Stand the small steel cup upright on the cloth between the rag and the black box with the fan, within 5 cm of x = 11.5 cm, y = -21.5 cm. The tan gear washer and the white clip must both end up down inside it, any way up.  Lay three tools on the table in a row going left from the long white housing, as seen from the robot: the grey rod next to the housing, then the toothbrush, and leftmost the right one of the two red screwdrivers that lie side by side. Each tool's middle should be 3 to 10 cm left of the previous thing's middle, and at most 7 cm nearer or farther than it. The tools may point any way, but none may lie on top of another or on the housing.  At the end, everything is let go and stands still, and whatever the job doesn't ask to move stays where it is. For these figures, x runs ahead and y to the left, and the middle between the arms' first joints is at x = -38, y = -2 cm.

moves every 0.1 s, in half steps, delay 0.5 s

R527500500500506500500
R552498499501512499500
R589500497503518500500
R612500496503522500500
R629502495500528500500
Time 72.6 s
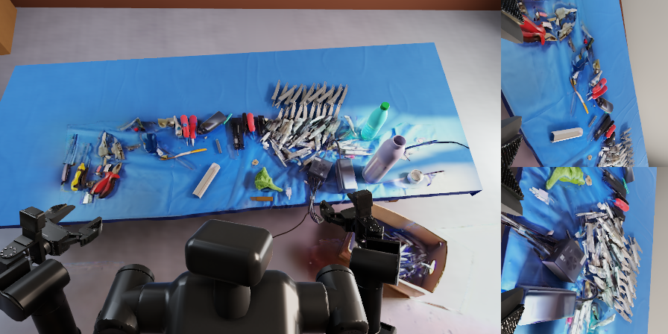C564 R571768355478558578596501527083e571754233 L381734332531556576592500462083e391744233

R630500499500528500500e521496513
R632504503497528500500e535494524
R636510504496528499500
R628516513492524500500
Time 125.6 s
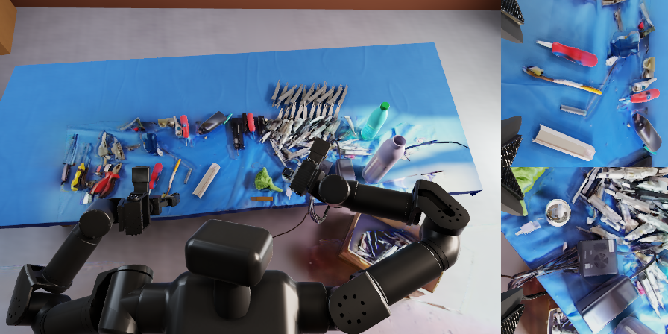C564 R547764363520593532586499449083e609687302 L421767357500582558600500500083e368728263

done
